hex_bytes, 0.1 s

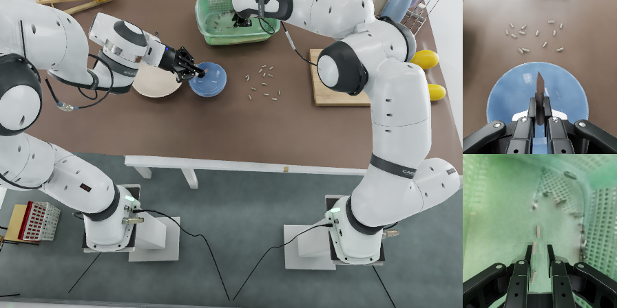R 18 892 907, -34 92 20, -26 -30 92, 21. L -105 835 622, 76 65 3, 4 0 -100, 11. Camera 923, 0 93 37, 100 0 0

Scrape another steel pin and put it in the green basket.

8007D26E385A8147E1C54800800800800800800FFE
